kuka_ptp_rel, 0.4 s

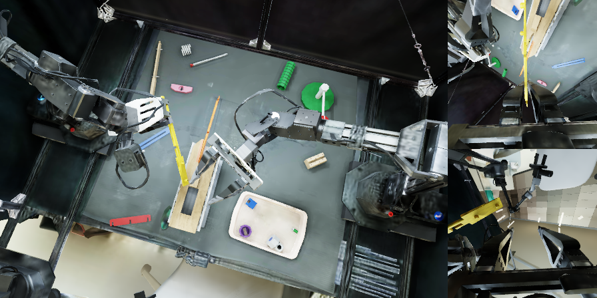R joints -6 8 16 95 63 71, -147 22 310, -84 53 -12, -54 -84 8, 54. L joints -19 -22 17 23 76 46, -13 148 298, 25 -42 -87, -31 82 -49, 5. Camera -204 -40 936, 24 7 -97, 26 -97 0

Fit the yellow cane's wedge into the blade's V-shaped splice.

R: PTP_REL {A1 -0.13, A2 -0.04, A3 3.60, A4 6.70, A5 0.81, A6 3.53}
R: GRIP(57.1)
L: PTP_REL {A1 14.43, A2 6.18, A3 -3.83, A4 -14.09, A5 -0.95, A6 22.39}
L: GRIP(0.0)
